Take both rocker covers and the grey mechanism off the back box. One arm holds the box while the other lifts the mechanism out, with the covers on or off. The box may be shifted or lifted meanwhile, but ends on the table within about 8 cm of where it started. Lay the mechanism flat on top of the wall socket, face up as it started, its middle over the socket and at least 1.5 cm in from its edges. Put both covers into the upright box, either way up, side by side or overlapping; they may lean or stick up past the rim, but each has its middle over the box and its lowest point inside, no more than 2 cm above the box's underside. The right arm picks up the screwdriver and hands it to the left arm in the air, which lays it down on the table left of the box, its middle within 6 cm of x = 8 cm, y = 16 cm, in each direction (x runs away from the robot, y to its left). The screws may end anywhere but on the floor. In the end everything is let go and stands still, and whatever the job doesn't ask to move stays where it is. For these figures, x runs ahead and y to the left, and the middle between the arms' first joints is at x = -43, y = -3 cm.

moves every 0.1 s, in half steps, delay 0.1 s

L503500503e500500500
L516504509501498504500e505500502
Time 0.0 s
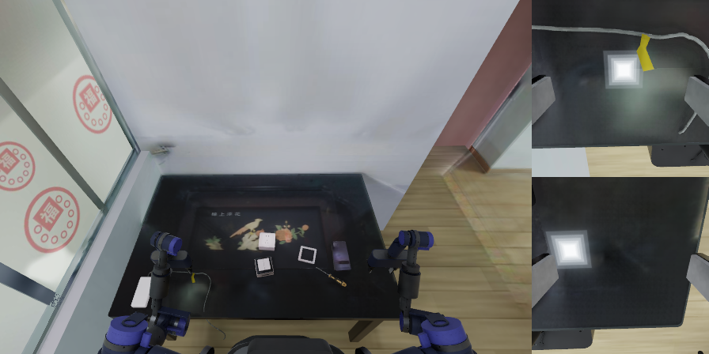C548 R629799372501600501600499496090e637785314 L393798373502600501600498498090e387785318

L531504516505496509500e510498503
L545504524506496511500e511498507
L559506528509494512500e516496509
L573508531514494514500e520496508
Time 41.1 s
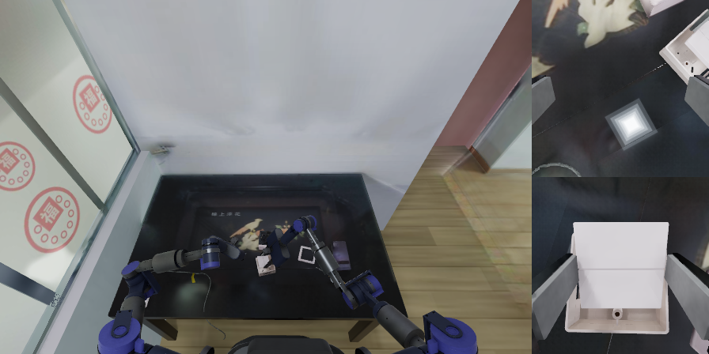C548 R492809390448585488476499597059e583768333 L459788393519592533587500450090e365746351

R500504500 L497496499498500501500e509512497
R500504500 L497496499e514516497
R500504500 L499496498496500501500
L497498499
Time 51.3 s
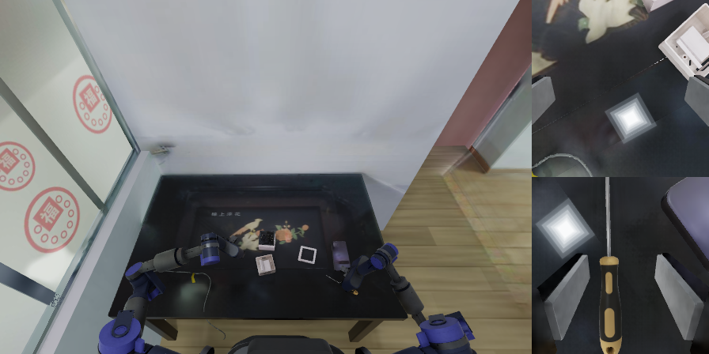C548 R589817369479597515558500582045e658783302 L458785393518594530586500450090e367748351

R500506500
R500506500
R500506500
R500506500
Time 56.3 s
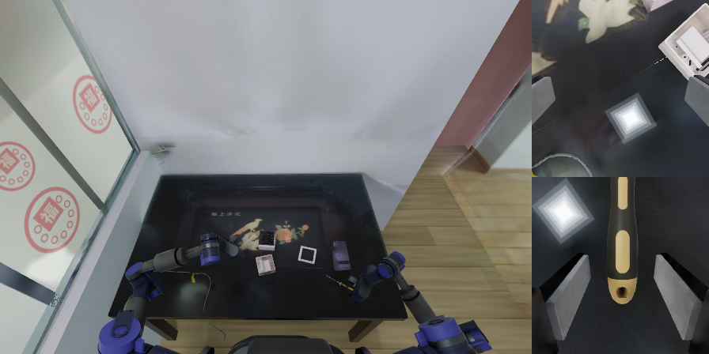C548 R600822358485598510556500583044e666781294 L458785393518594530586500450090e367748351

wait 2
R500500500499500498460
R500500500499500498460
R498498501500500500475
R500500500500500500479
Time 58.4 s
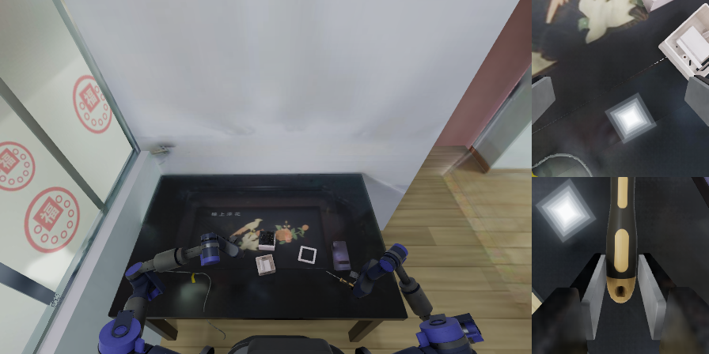C548 R592810360483598508550502587021e654781308 L458785393518594530586500450090e367748351

R282476556501442515490e319514606
R271458543505436509490e310490605
R301452526508442505490e333472584
R372462510507462502490e392474550
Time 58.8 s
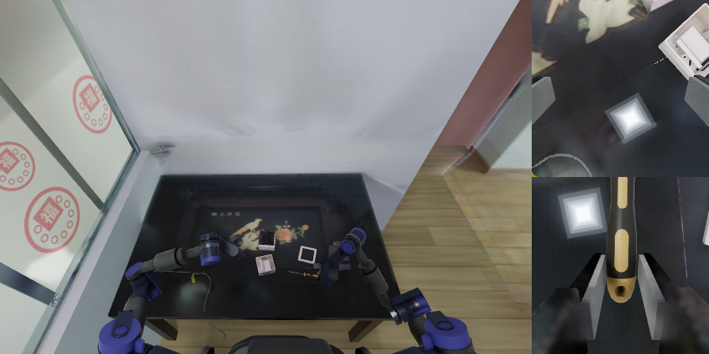C548 R546803370473596501506501600021e625782324 L458785393518594530586500450090e367748351

R449482501503486501490e456488520
R489494500
R498500501
hold
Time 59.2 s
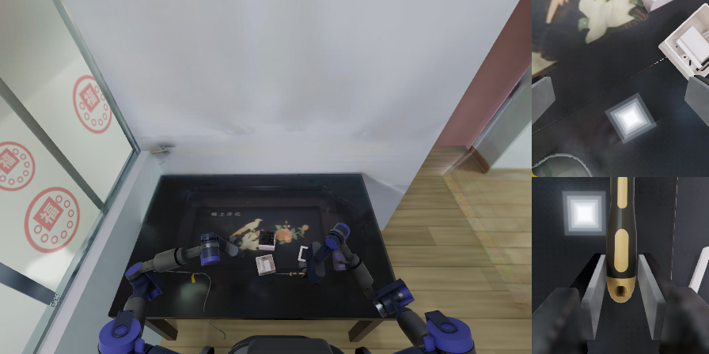C548 R540801370473596500500500600021e614780329 L458785393518594530586500450090e368748351

hold
L510500498500504500500e503498503
L537504495501516497500e510492509
L568508488502528493500e514486514
L594510479503538490500e518478521
L612510470504548488500e524472525
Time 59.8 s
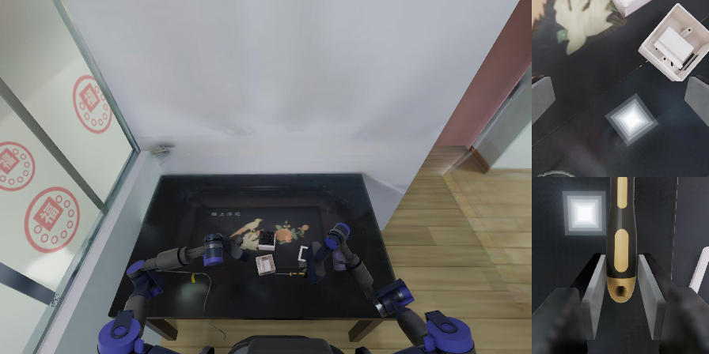C548 R540801370473596500500500600021e614780329 L471787390527592527575497433090e370745354

L623510464503554486500e529468528
L627510456505554483500e532464529
L625508451507552483500e532462529
L614506450508552482500e534460528
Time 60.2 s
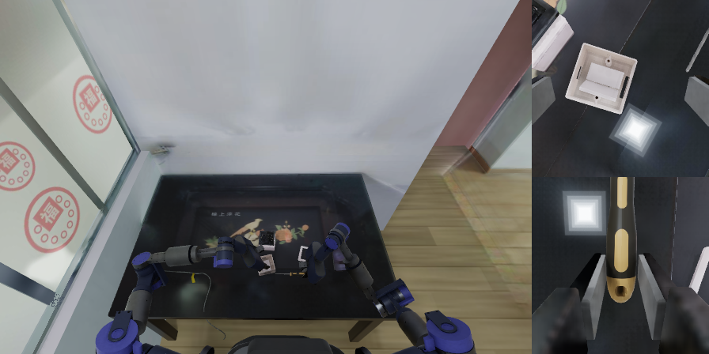C548 R540801370473596500500500600021e614780329 L498790381547587514540493409090e376738359

L603504454510548481500e530462525
L588502460510540481500e527464522
L573500467509532484500e524466519
L556500478508524487500e521472516
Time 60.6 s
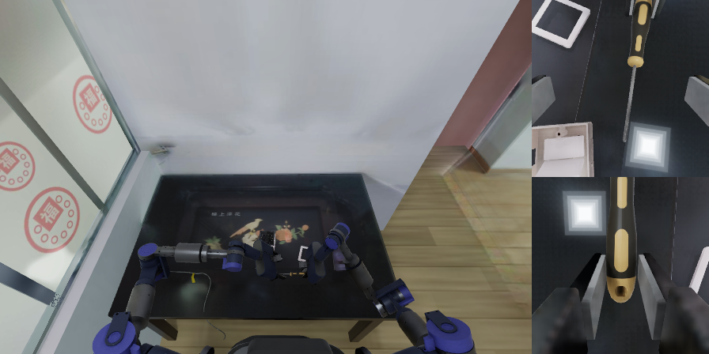C548 R540801370473596500500500600021e614780329 L518790372561579503508498400090e382731364

L539500484505518490500e514478510
L522500490502510495500e508488505
L508500497e503496501
hold
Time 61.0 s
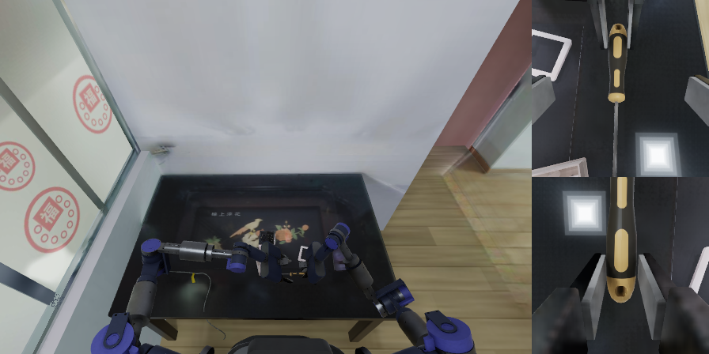C548 R540801370473596500500500600021e614780329 L524790369565576500500500400090e385728366

hold
hold
hold
L504508501500500500487
L509514501499500498487
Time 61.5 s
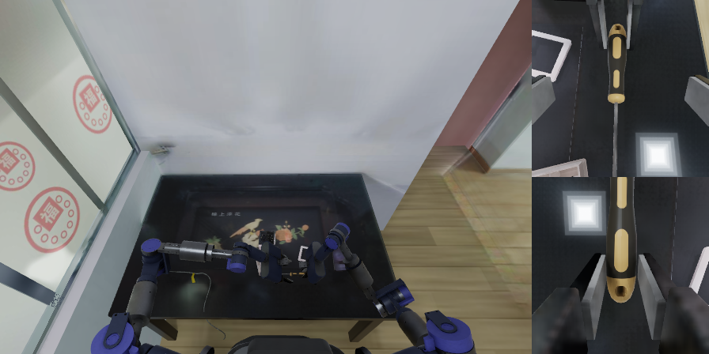C548 R540801370473596500500500600021e614780329 L524791370565576500500500400081e385728366

L508512499
L506512500500500500486
L507512502500502500486
L507512502
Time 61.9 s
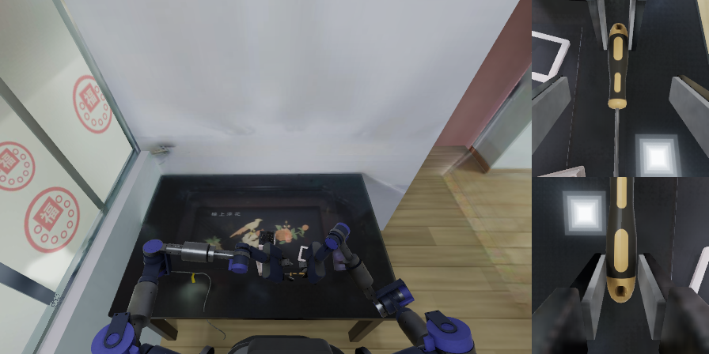C548 R540801370473596500500500600021e614780329 L526793370566575499499500400065e387729366

L506510500
L506510498500500500486
L504508501500500500486
L504508501
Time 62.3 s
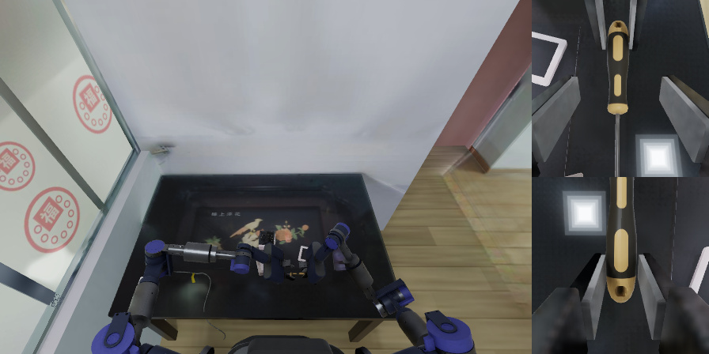C548 R540801370473596500500500600021e614780329 L527795370566575499499499400052e388731365

L504508501e504516494
L504506501e504516494
L504506499
L502504499
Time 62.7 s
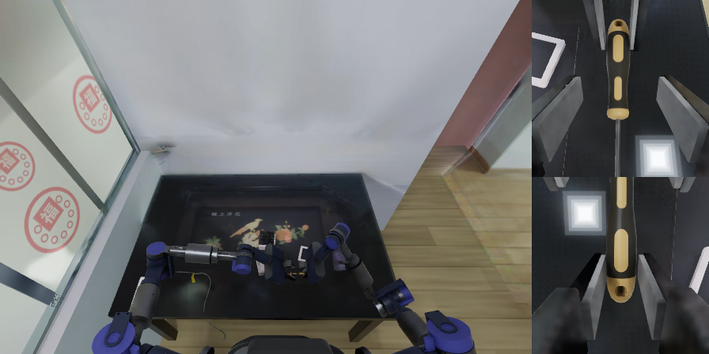C548 R540801370473596500500500600021e614780329 L528797370566575499499499400051e389732365

L502504499500500500487
L503504501500500500487
L503504501
L502504499
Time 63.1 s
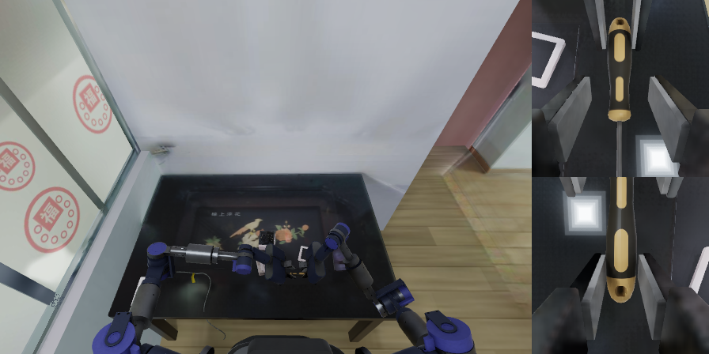C548 R540801370473596500500500600021e614780329 L528797370566575499499499400039e389733365

L502504499
L502504499
L503504501
L503504501
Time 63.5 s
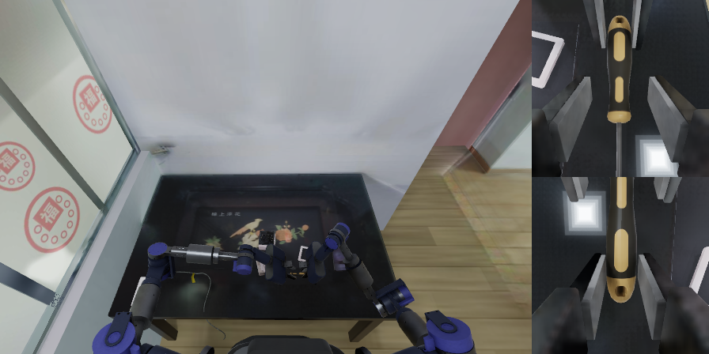C548 R540801370473596500500500600021e614780329 L529798370566575499499499400038e390733365

L502504499
L502504499
L503504501
L502502499500500500461
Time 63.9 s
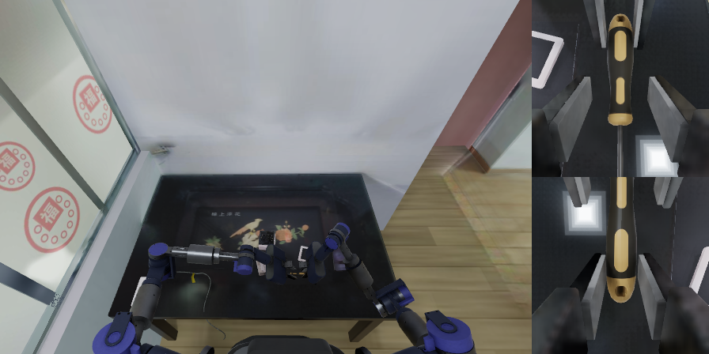C548 R540801370473596500500500600021e614780329 L529799370566575499499499400038e390734364

L499500498500500500461
L500500500500500500481
L501502502501500502482
L500500500500500500482
L499500498500500500482
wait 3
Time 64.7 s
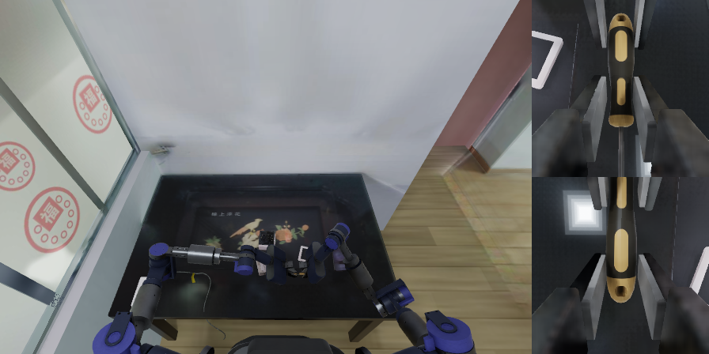C548 R541801370474596500500500600021e614780329 L529799370566575499499499400018e391734364

hold
R500500500500500500529
R500500500500500500529
R500500500500500500519
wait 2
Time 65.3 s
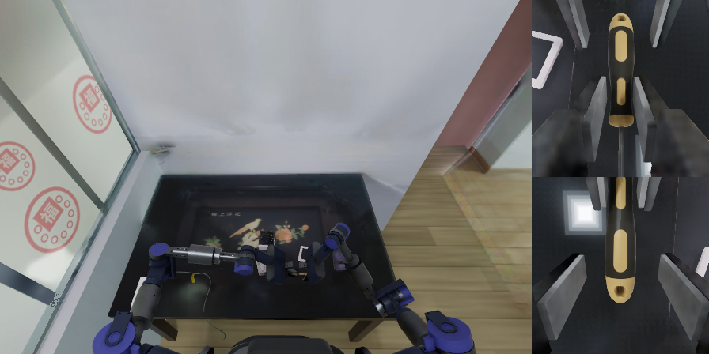C548 R540801370473596500500500600050e615779329 L529800370566575499499499400018e391734364

hold
R515482499500500500511
R530464500500500500511
R540450500500500500520
R547442500500500500518
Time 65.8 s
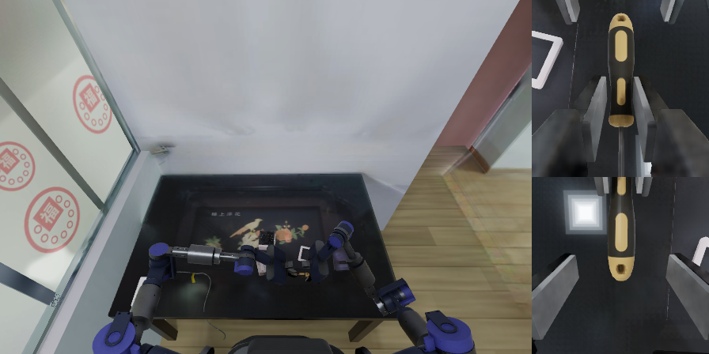C548 R546795370474596500500500600075e616778331 L529800370566576499499499400018e391734364

R543448501500500500515
R535456502500500500511
R518476502
R504494501
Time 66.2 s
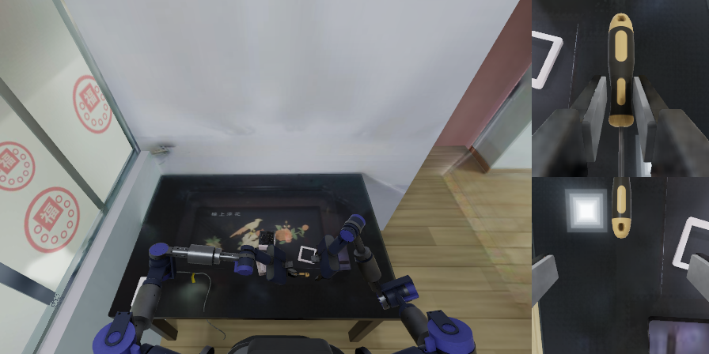C548 R553785370473596500500500600090e618775335 L529800370566576499499499400018e391734364

hold
hold
L502498499e499508496
L506496494501498497490e498522490
L510492486502496495490e495542481
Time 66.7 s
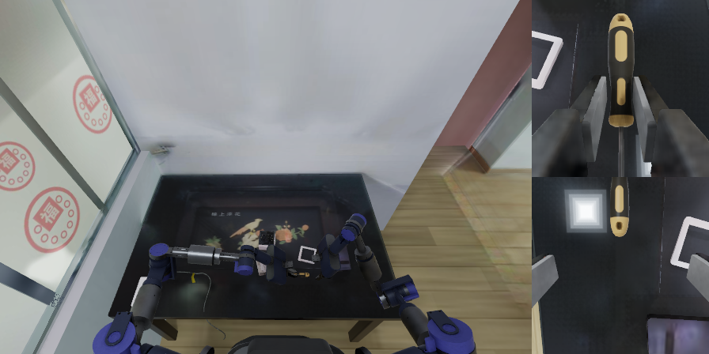C548 R553785370473596500500500600090e618775335 L530799370566575500500500400018e390737363

L509486484504494492490e493562469
L507482489503490490490e491578457
L500478500502484489490e490588444
L487476517502476489490e488596432
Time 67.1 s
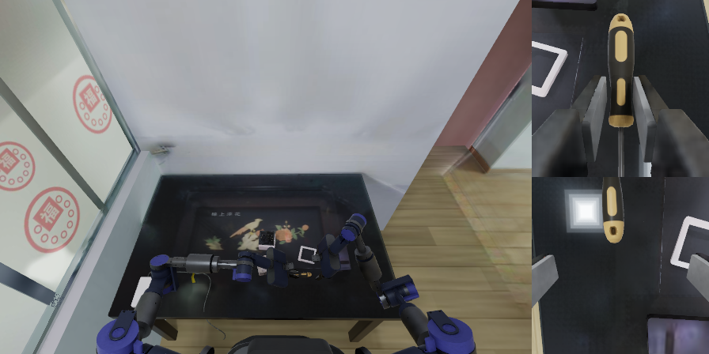C548 R553785370473596500500500600090e618775335 L531795368571570507508503400018e389751354

L469478537502468489490e486598420
L445484554500460489490e483598406
L418492568499454492490e482592398
L391504576496448495490e482584392
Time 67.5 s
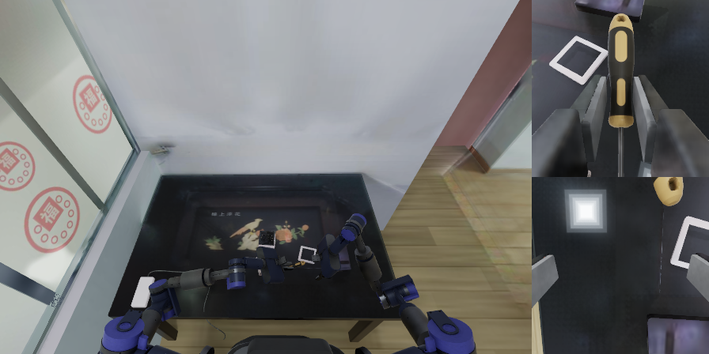C548 R553785370473596500500500600090e618775335 L520790380571564529536503407018e385771336

L364518577495444498490e480574386
L344532569494444500490e480562386
L338540557492446503490e483550394
L340542541491450505490e485538405
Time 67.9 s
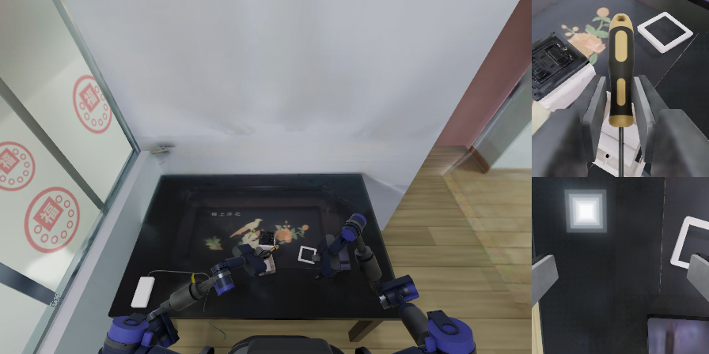C548 R553785370473596500500500600090e618775335 L488795395554565554571500429018e381784314

L358540526492456507490e488526421
L390532512494468506490e491518440
L432520506497482503490e493510462
L473510501498492501490e496504482
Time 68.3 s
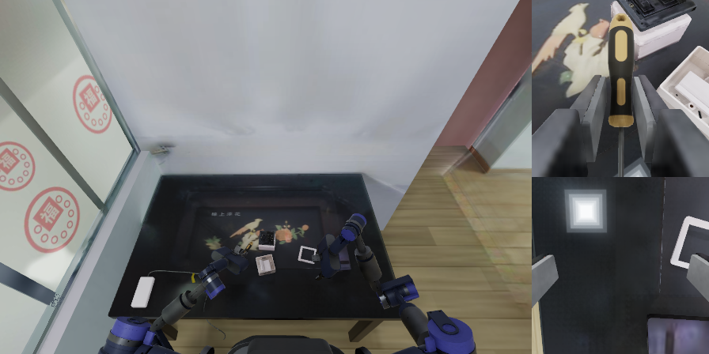C548 R553785370473596500500500600090e618775335 L465801399537570562586500449018e379789301

L491504499
L496502499
L496502501
L496502501
L496502499
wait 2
L500512500
L500522500
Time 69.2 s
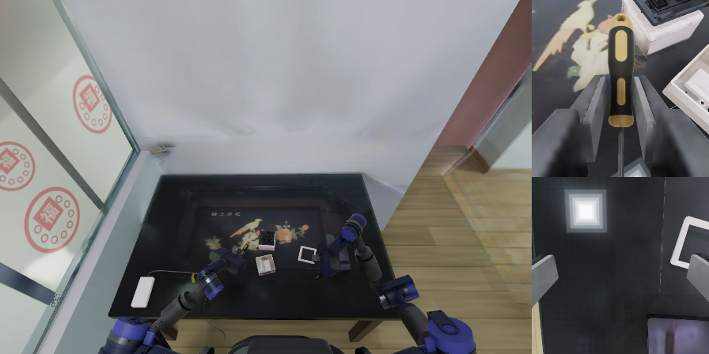C548 R553785370473596500500500600090e618775335 L464802399536570562586500449018e379790299

L500524500
L499524498
L499524498
L500524500
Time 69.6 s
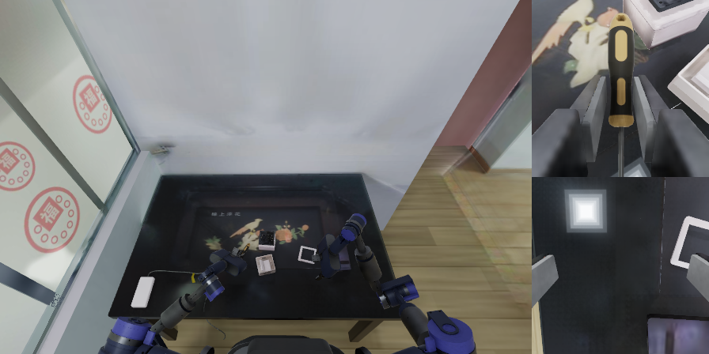C548 R553785370473596500500500600090e618775335 L464807399536570562586500450018e378790297

L498514501
L499512498e507506485
L500516500e508506482
L502516499
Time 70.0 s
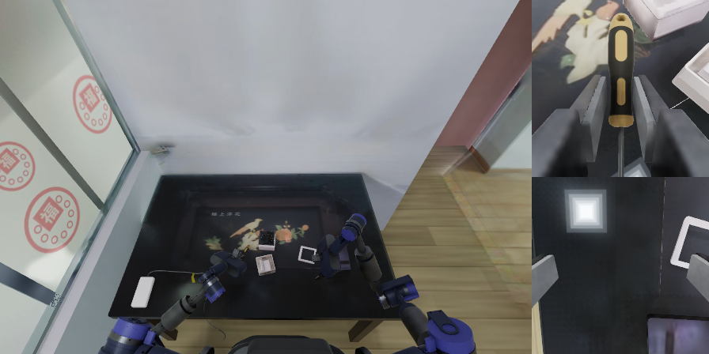C548 R553785370473596500500500600090e618775335 L464811399536570562586500450018e378791294

L500514500
L499514498
L499512498
L500510500
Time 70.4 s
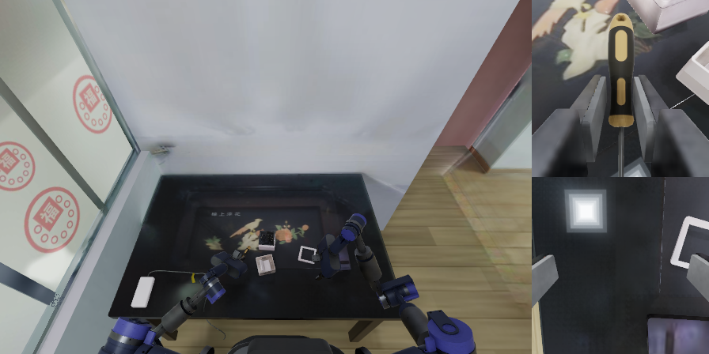C548 R553785370473596500500500600090e618775335 L464813399536570562586500450018e378791293

L500510500
L498510501
L500508500
L500508500
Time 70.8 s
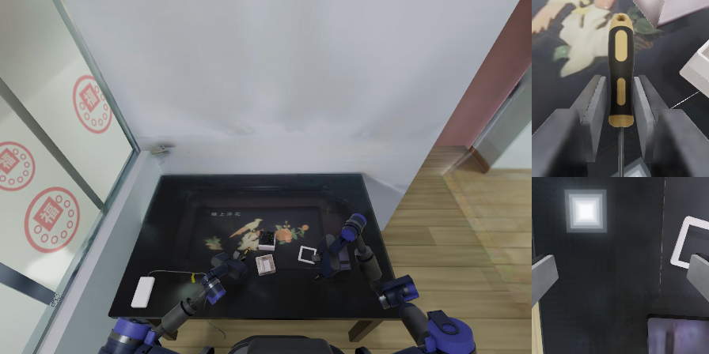C548 R553785370473596500500500600090e618775335 L464815399536570562586500450018e378791292

L500508500
L500506500e507504489
L500506500e509504488
L500506500
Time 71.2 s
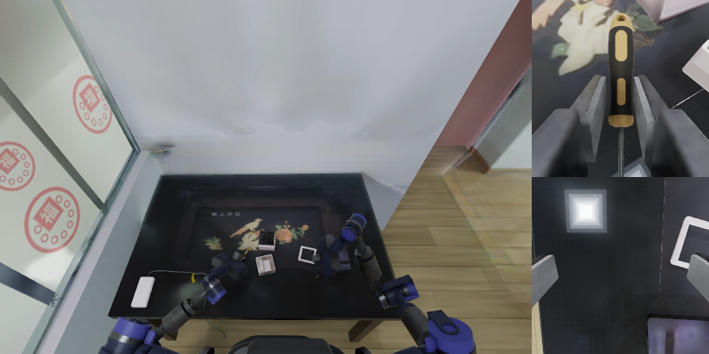C548 R553785370473596500500500600090e618775335 L464817399536570562586500450018e379791291

L499504498
L499504498
L500504500
L498504501
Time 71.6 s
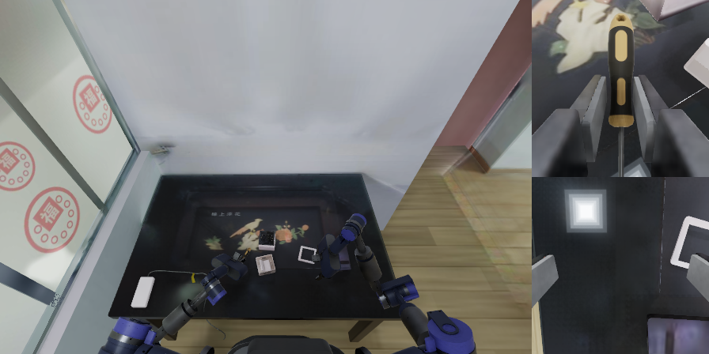C548 R553785370473596500500500600090e618775335 L464818399536570562586500450018e379792290

L500504500
L500506500
L500506500
L500504500
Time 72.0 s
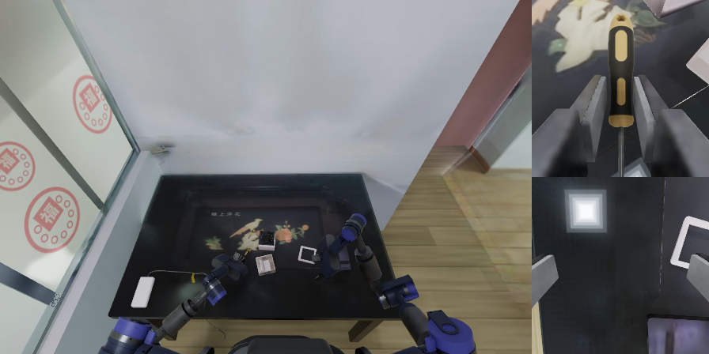C548 R553785370473596500500500600090e618775335 L464819399536570562586500450018e379792289

L500504500
L500504500
L500504500
hold
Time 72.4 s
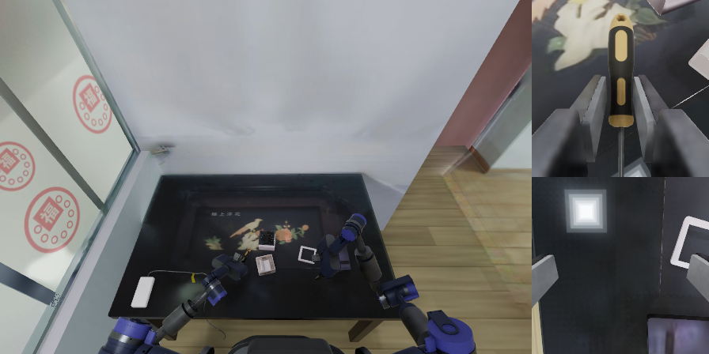C548 R553785370473596500500500600090e618775335 L464820399536570562586500450018e379792289

hold
hold
hold
L500500500500500500522
L500500500500500500522
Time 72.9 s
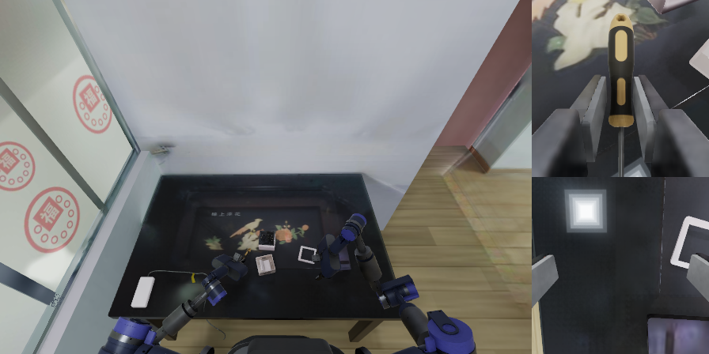C548 R553785370473596500500500600090e618775335 L464820399536570562586500450027e379792289

L499500498500500500513
hold
hold
hold
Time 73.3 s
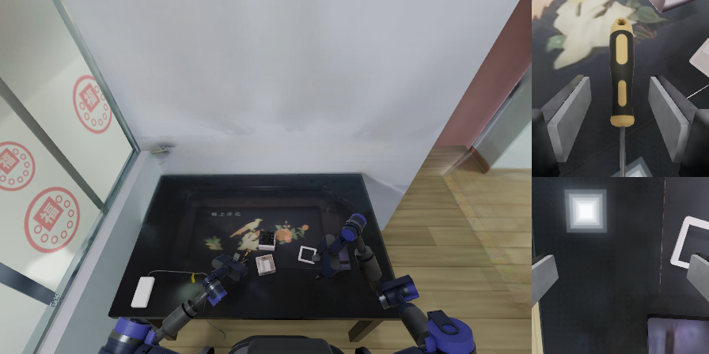C548 R553785370473596500500500600090e618775335 L464820399536570562586500450039e379792290

L500484500
L500470500
L496450499493500505509
L489438500486500509509
L489430504481500511516
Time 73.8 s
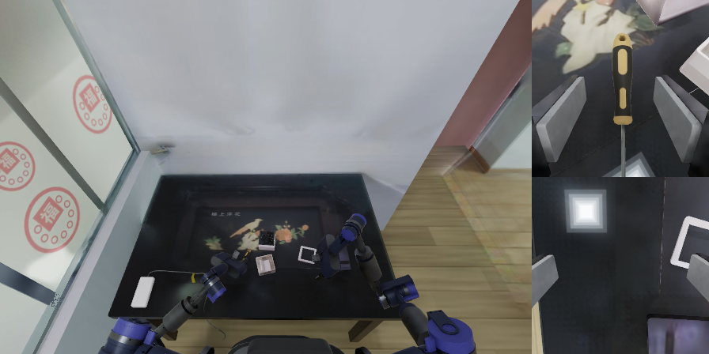C548 R553785370473596500500500600090e618775335 L463811399533574558587500450048e382790298

L486430503477500513514
L491440503483502511510
L492456501486502509507
L496476501493500505500e527490528
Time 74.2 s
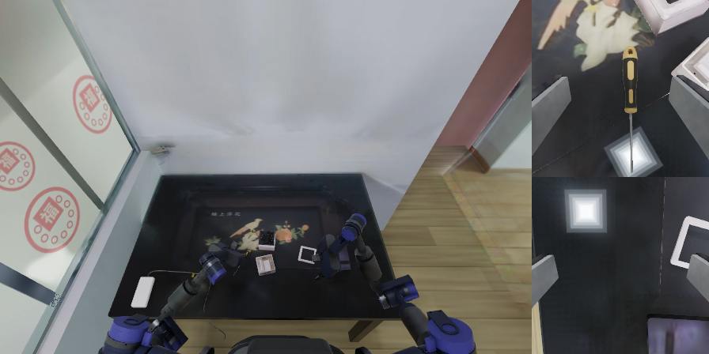C548 R553785370473596500500500600090e618775335 L460799398527585546586500449069e388787313

L501492502e516500503
hold
hold
hold
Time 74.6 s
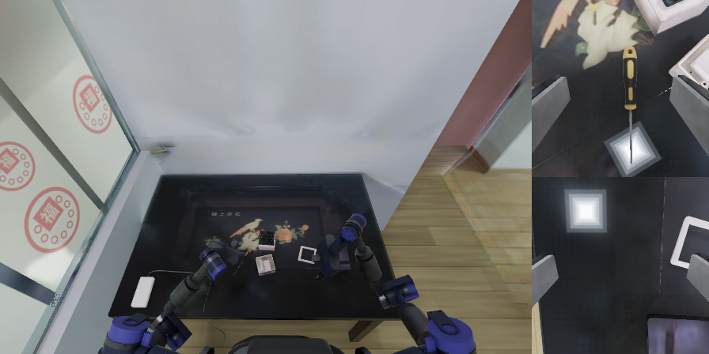C548 R553785370473596500500500600090e618775335 L460798399527585546586500449069e391786316

hold
hold
hold
hold
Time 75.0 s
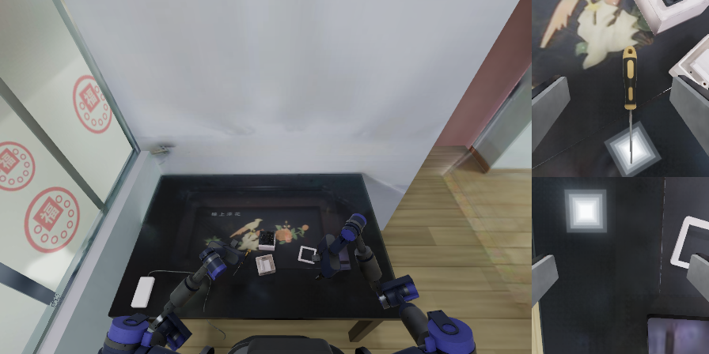C548 R553785370473596500500500600090e618775335 L460798399527585546586500449069e391786316

hold
hold
hold
hold
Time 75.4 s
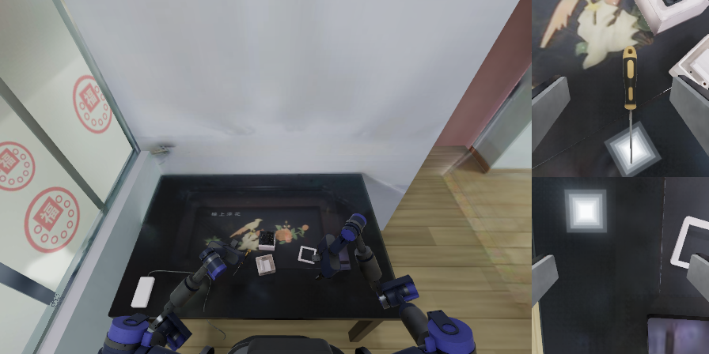C548 R553785370473596500500500600090e618775335 L460798399527585546586500449069e391786316

hold
hold
hold
hold
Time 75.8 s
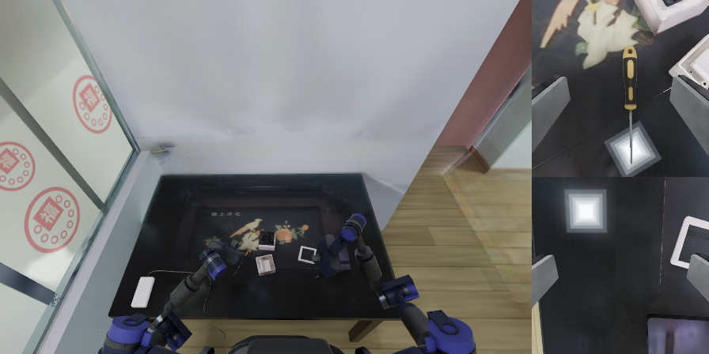C548 R553785370473596500500500600090e618775335 L460798399527585546586500449069e391786316

done
